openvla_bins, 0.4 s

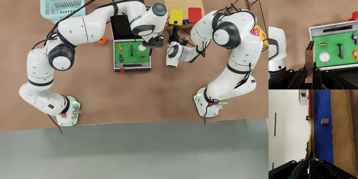R 315 -506 1214, 12 -97 19, 1 20 98, 4. L 116 -307 1045, 2 13 99, -100 -9 3, 17. Camera 1217, -1 -20 -98

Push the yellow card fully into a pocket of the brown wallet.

128 130 119 128 128 128 0 127 128 129 128 128 128 1
